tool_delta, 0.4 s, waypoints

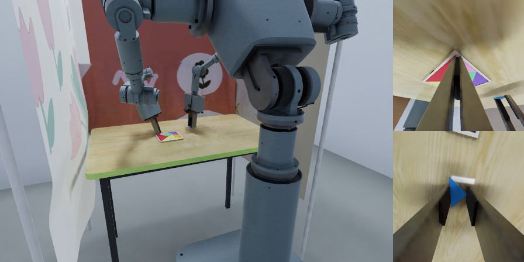R -28 413 1317, -9 100 -5, -57 -1 82, 26. L -213 426 1238, 32 94 -13, 39 -1 92, 0. Camera 448, 0 32 95, 100 0 0

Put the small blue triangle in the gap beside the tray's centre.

R560491503495507433496 L500500500501501501500
